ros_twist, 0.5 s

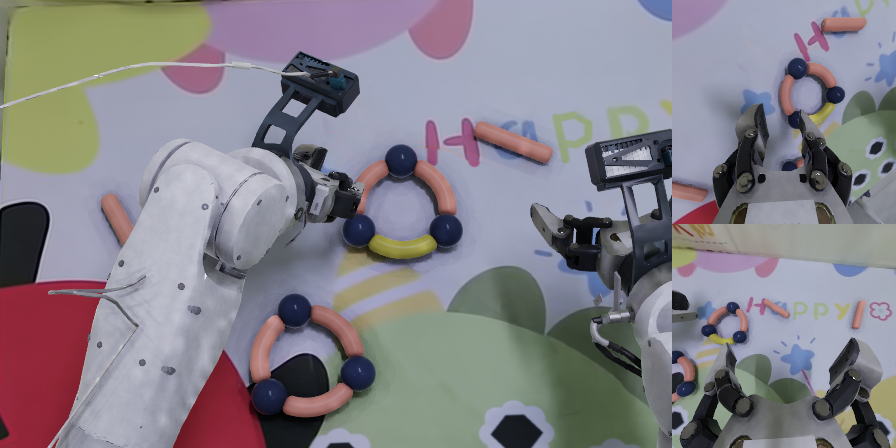R 461 -238 146, 82 12 -57, 14 -99 -1, 126. L 516 1 67, 37 -44 -82, -52 -83 20, 42. Camera 133 23 1036, 33 -2 -94, -5 -100 0

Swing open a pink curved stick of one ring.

right_twist: {linear: {x: 0.000, y: 0.000, z: 0.000}, angular: {x: 0.00, y: 0.00, z: 0.00}}
right_gripper: {position: 0.126}
left_twist: {linear: {x: 0.011, y: -0.024, z: -0.041}, angular: {x: 0.08, y: 0.15, z: -0.05}}
left_gripper: {position: 0.036}
